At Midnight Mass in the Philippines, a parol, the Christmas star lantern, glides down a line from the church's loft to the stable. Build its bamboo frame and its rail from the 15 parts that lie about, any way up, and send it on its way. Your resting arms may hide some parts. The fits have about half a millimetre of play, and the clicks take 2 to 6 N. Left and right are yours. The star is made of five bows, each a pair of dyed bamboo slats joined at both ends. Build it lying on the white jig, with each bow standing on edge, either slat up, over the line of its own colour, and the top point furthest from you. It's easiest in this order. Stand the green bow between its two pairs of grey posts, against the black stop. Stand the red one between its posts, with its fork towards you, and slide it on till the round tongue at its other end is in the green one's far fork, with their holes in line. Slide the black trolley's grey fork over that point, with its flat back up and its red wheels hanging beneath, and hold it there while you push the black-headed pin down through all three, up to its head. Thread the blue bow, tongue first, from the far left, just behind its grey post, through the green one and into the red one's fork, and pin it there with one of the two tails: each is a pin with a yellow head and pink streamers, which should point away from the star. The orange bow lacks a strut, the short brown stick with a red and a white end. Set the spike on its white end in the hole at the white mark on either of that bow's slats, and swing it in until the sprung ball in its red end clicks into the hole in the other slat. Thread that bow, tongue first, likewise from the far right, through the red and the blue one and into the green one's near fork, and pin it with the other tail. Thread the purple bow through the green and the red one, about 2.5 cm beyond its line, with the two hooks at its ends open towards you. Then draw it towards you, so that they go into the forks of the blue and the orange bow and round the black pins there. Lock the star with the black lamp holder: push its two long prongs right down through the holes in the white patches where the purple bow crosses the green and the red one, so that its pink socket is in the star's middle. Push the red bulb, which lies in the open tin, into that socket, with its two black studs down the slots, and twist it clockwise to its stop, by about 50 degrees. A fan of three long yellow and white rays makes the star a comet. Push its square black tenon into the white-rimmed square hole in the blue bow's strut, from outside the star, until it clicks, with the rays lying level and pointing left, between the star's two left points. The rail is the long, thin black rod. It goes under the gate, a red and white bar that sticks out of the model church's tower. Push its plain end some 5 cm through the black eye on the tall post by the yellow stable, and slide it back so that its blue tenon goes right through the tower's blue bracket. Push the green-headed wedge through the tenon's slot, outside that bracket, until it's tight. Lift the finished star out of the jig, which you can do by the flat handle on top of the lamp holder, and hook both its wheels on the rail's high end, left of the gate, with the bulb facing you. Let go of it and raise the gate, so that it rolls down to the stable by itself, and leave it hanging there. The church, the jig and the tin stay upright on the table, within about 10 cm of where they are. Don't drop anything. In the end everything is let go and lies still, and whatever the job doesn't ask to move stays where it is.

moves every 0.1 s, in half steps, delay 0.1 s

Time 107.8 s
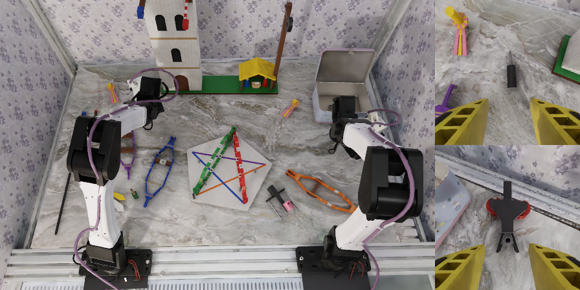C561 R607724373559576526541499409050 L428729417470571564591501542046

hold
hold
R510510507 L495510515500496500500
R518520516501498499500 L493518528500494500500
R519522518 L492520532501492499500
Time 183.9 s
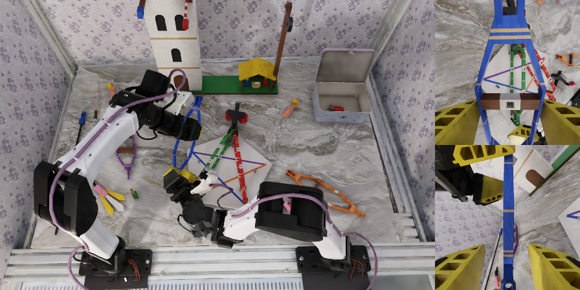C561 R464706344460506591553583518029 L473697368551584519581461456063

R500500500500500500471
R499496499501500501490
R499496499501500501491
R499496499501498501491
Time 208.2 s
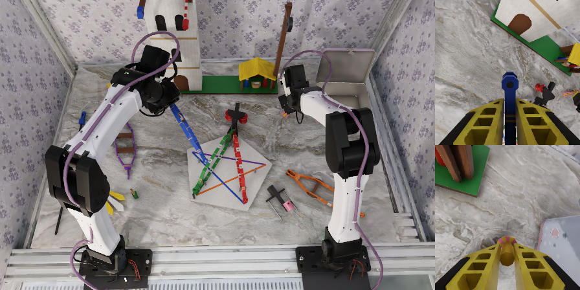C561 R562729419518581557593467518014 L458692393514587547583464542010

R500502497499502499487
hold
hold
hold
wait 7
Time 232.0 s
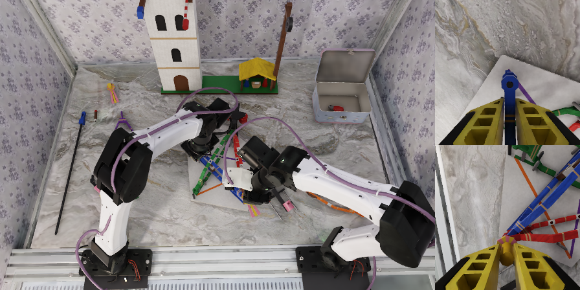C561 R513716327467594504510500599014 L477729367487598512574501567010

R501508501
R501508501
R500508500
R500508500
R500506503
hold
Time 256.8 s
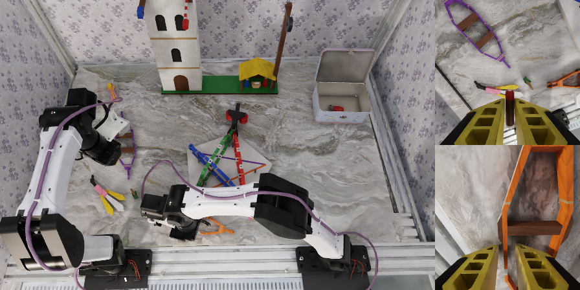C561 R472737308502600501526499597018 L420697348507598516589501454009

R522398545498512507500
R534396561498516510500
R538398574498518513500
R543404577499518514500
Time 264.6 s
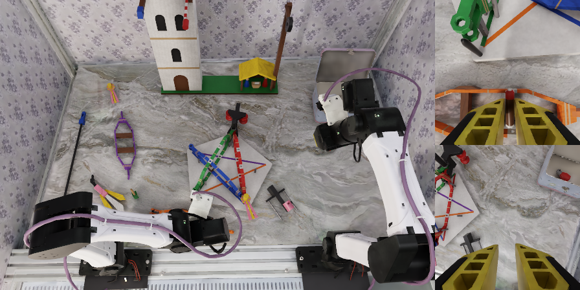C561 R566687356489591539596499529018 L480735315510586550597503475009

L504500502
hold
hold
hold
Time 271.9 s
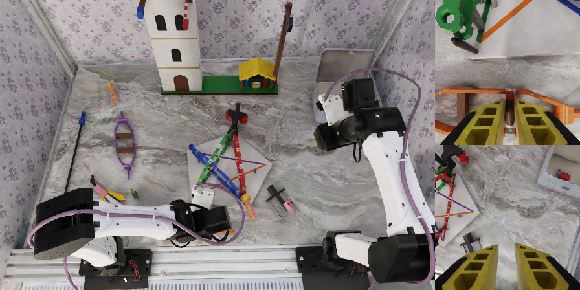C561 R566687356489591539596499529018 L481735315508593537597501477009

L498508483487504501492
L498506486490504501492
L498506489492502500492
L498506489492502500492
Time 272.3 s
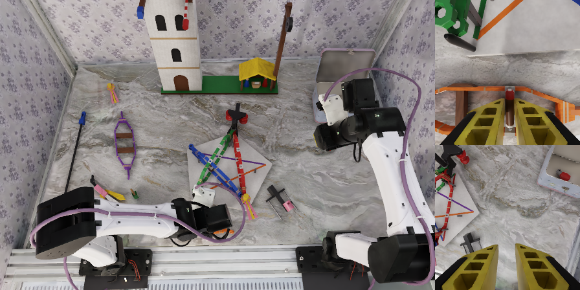C561 R566687356489591539596499529018 L481735314508593535597501476009

L498506489492502500492
L498506489492502500492
L498506491493502501492
L498506491494502500492
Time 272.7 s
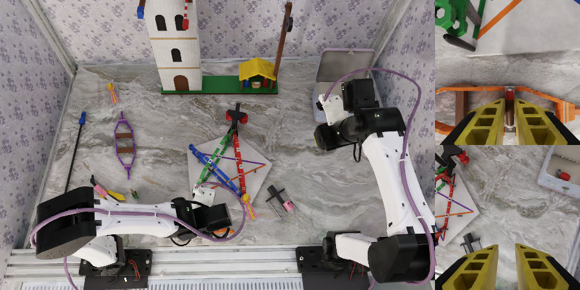C561 R566687356489591539596499529018 L481735315508594534597501476009

L498506491
L498506491
L498506491
L498506491
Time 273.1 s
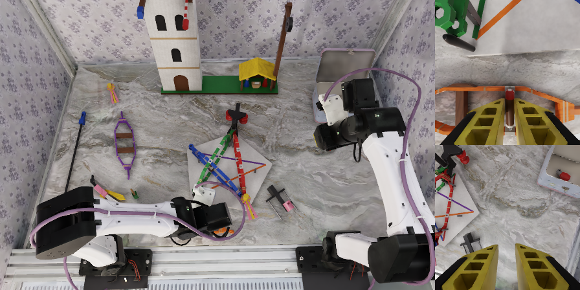C561 R566687356489591539596499529018 L481735315508594533597501476009

L496506493
L497506494
L496506496
L496506496
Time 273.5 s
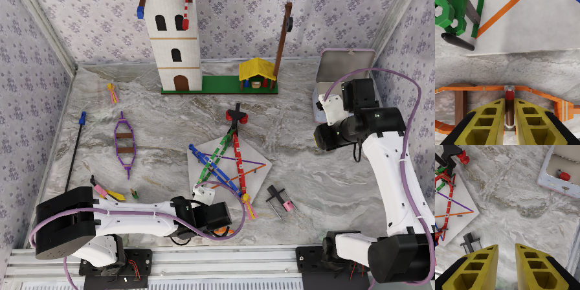C561 R566687356489591539596499529018 L481735314508594533597500476009

L496504496
L496504496
L496504496
L496504496
L496504496
L496506496
L499502499499500501514
L503498503500500500513
L503488500500500500511
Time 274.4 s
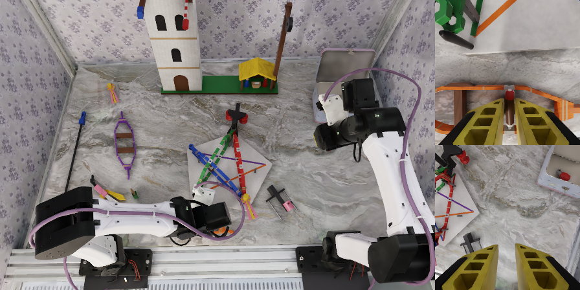C561 R566687356489591539596499529018 L480737312509596528597498475020

L507470513510498499500
L502434509514498501500
L503400500517498498500
L511402506519496494500
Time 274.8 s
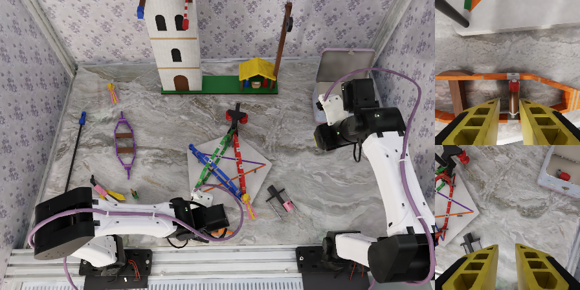C561 R566687356489591539596499529018 L478734308507597524596500472020

L511424517519492494500
L503456527517490498500
L503466530518490499500
L511464530519492494500
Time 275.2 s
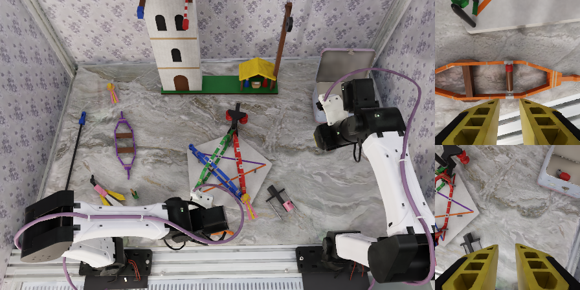C561 R566687356489591539596499529018 L478729307507597524596500472020

L516464532519492494500
L516466532519492494500
L510472529517494495500
L500484524516494499500
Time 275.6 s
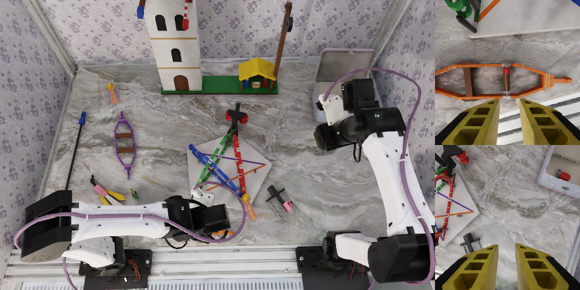C561 R566687356489591539596499529018 L480726308509596527597498474020

L496492517511496500500
L498494513508498500500
L501496507
L503498503
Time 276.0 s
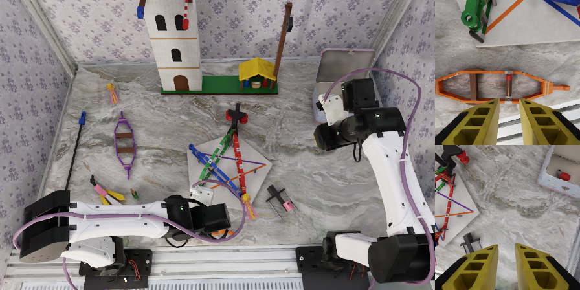C561 R566687356489591539596499529018 L480725310508595532597500476020

hold
hold
hold
hold
L504506507486502505479
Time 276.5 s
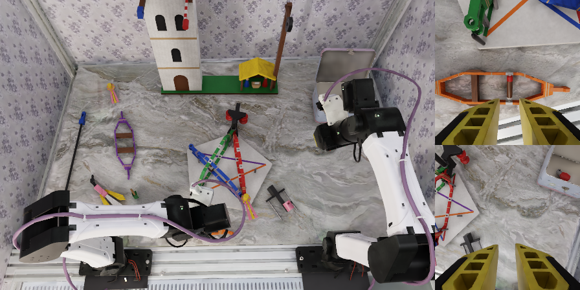C561 R566687356489591539596499529018 L480725311508594532597500476020

L504510516471504513479
L505516523458506517493
L498528518448510520500
L493538501450514516500
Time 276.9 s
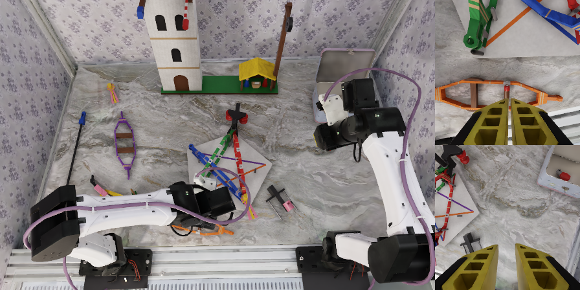C561 R566687356489591539596499529018 L482724317504597522598500479000

L492538488456514511500
L491538481463514507500
L494532481470510506500
L498530483476508503500
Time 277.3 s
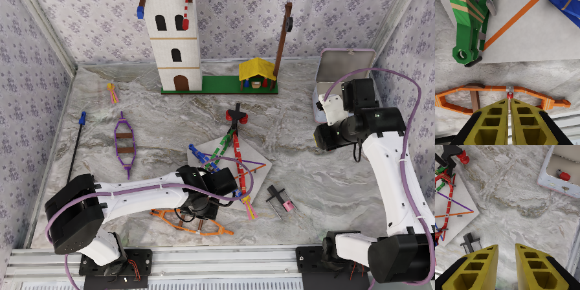C561 R566687356489591539596499529018 L482728318501600508597501476000

L498530483481508503500
L496532484486506502500
L496532487486504502500
L498530489487504501500
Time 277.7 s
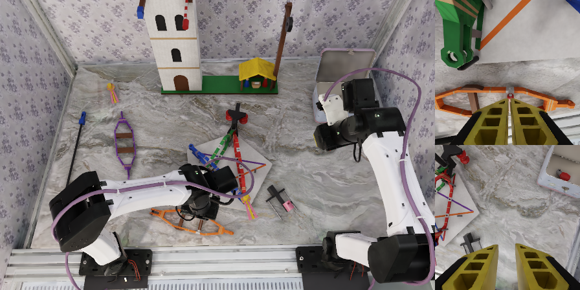C561 R566687356489591539596499529018 L482729318500600505597501475000

L498530489487504501500
L498526489489504500500
L498526489490504501500
L496526490490504501500
L496526490490502501500
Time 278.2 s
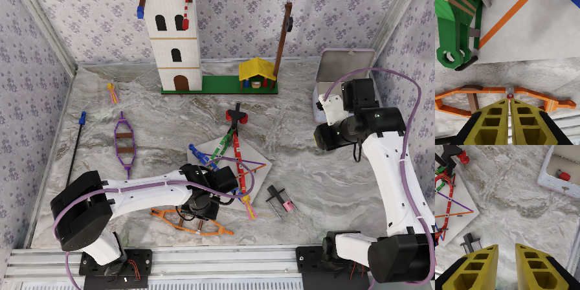C561 R566687356489591539596499529018 L482730318500600504597501474000

L496524490490502501500
L498516491493502501500
L500506494
hold
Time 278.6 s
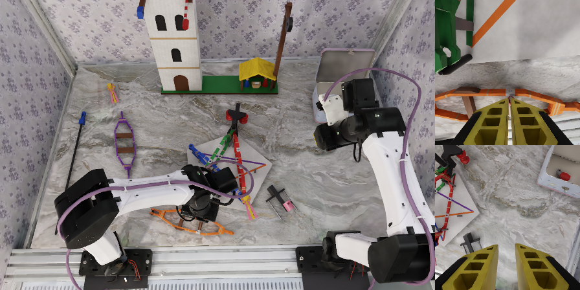C561 R566687356489591539596499529018 L481733317500600500596500473000

hold
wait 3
L499502501
L499506501
L499508501
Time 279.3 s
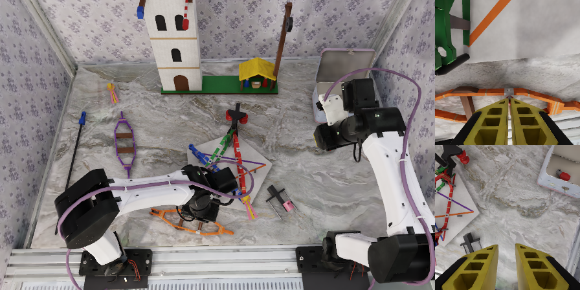C561 R566687356489591539596499529018 L481733317500600500596500473000

L499510501
L501510501
L501510501
L501510501
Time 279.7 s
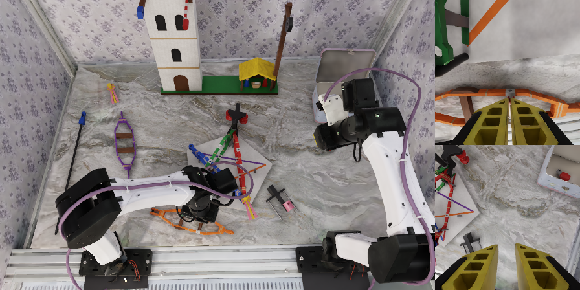C561 R566687356489591539596499529018 L481734316499600500596501473000

L501508501
L501508501
L499508501
L497508500
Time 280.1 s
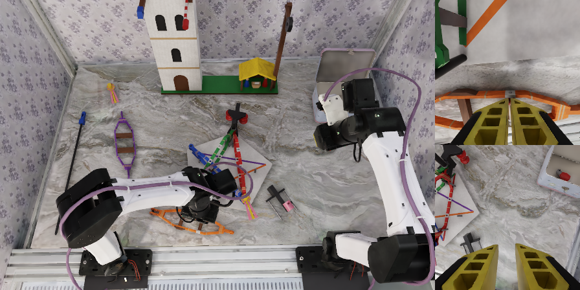C561 R566687356489591539596499529018 L481735316500600500596500473000

L497508500499500501500
L497506500
L497508500
L497508500
L497508500
L497508500
L497508500
L497508500
L494506500
L494506500
L493506498
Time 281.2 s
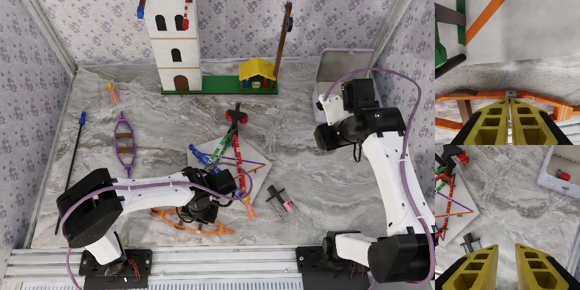C561 R566687356489591539596499529018 L481735316500600499596500473000

L494506497
L494506497
L494506497
L494506497
L494506497
L494506497
L494506497
L499496499500500503540
L500486500500500500540
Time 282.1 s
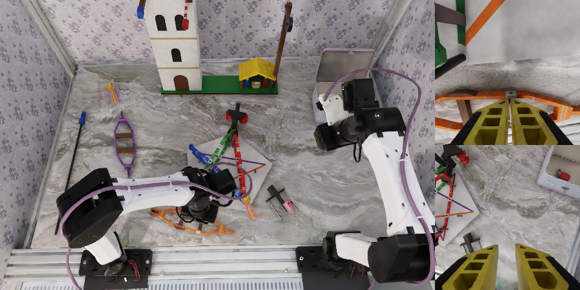C561 R566687356489591539596499529018 L481736316500600499596500473013

L501484501500500500526
L503482503
L503460503
L504440502
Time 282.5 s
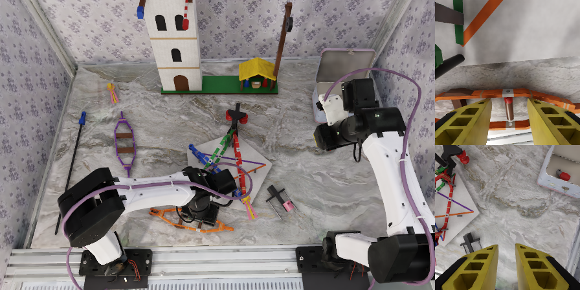C561 R566687356489591539596499529018 L481736316499600498596500473039

L503418500
L504402502
L503416500
L496436498
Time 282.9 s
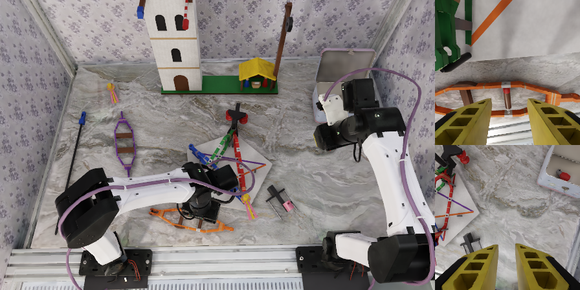C561 R566687356489591539596499529018 L482729317500600499596499473039

L492458494
L493462495
L499462499
L500462500
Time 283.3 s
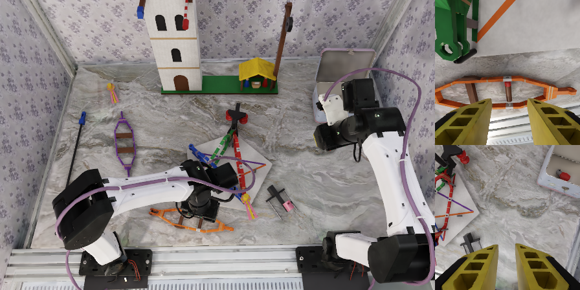C561 R566687356489591539596499529018 L481728316498600498596501473039

L503466500
L501476501
L499490499
hold
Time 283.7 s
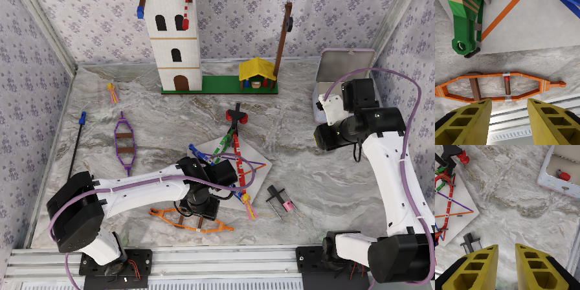C561 R566687356489591539596499529018 L481723316500600499596499473039

hold
hold
hold
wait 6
L482508495513496496540
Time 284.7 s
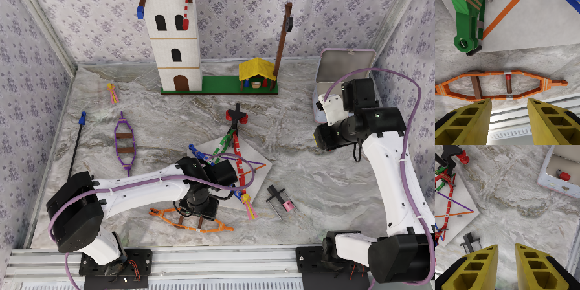C561 R566687356489591539596499529018 L481723316500600498596500473039

L466514490521494494540
L459518488524492494521
L468524492526492495500
L479530501523490495500
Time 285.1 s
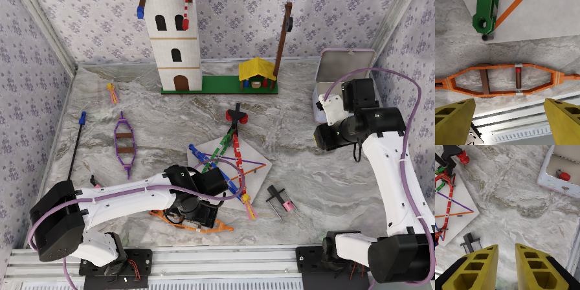C561 R566687356489591539596499529018 L475724313502600506596500473078

L483532502521490497500
L487526504520490495500
L495524507514492495500
L500526508512492495500
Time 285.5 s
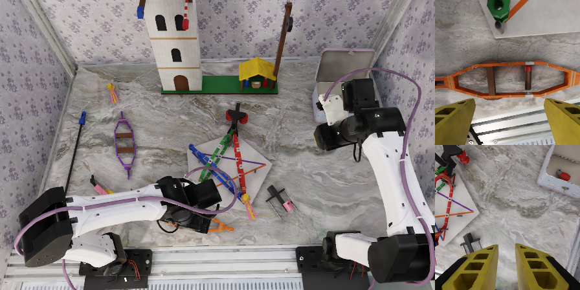C561 R566687356489591539596499529018 L472727312502599512597501475078

L501528510509494498500
L501530507507494499500
L500530506507494499500
L498528504506496500500
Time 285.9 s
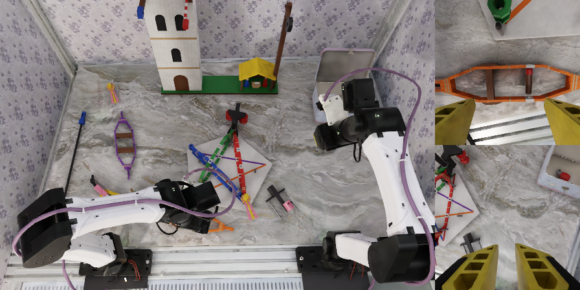C561 R566687356489591539596499529018 L472728313504599514597499476078

L497524503504496502500
L498520504
L497520503
L497520503
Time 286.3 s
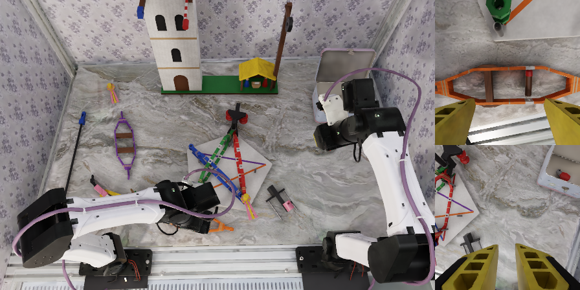C561 R566687356489591539596499529018 L472729313504599514597499476078

L497520503
L496518501
L496512501
L499504501
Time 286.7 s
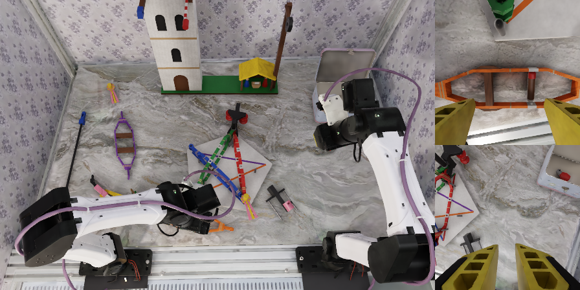C561 R566687356489591539596499529018 L472731313503599516597500478078

hold
hold
hold
hold
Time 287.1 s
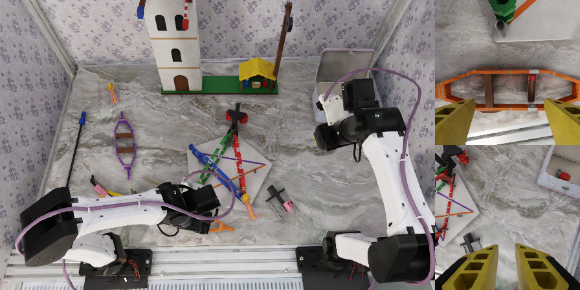C561 R566687356489591539596499529018 L472731313503599516598500478078

L500508500
L500516500499500501500
L500516500
L501514501497500500500
L504512502
L504514502
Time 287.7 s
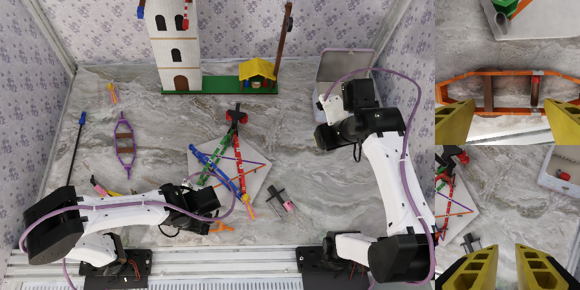C561 R566687356489591539596499529018 L472734313502599516598501478078

L504516502494500500500
L504516502494500500500
L506516503493500498500
L506508500494502497500
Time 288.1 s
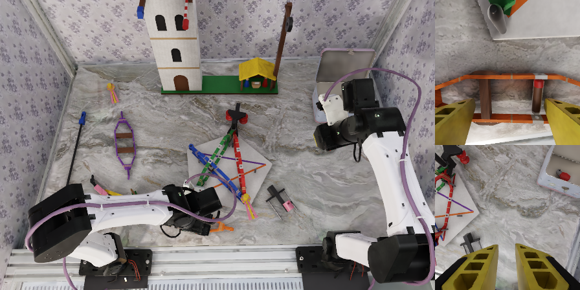C561 R566687356489591539596499529018 L472737313501599515598502478078

L504506499494502497500
L502502496494502497500
L500502497494502497500
L500502497493502498500
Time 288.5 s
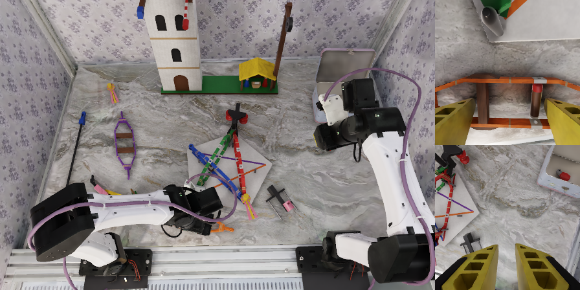C561 R566687356489591539596499529018 L472737314502599516598502478078

L500502497493502498500
L500500494494502500500
L500500494
hold
